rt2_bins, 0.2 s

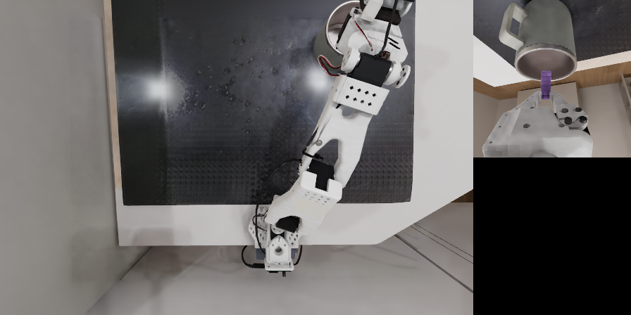R 335 -117 139, 65 -22 -73, 34 94 2, 9. Camera 163 30 553, -8 9 -99, -3 -100 -8

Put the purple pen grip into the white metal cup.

0 129 127 122 128 127 128 255
